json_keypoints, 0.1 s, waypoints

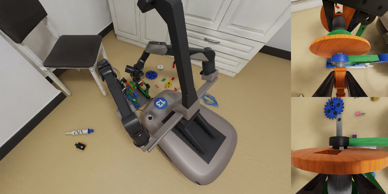R 381 -7 186, 26 0 -97, -96 6 -26, 46. L 389 112 190, -3 -38 -92, -100 7 1, 22. Camera -182 429 1061, 38 -38 -85, -71 -71 0
{"right": {"points": [349.7, -7.1, 302.3, 412.4, -8.7, 194.8, 348.8, -4.5, 177.9]}, "left": {"points": [393.0, 158.1, 300.8, 368.1, 113.7, 190.1, 410.2, 110.9, 189.8]}}

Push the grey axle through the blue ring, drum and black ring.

{"right": {"points": [351.1, -7.3, 302.6, 421.1, -8.8, 196.6, 340.1, -4.4, 176.1]}, "left": {"points": [391.5, 155.0, 301.2, 369.1, 109.1, 191.0, 406.7, 106.6, 190.8]}}
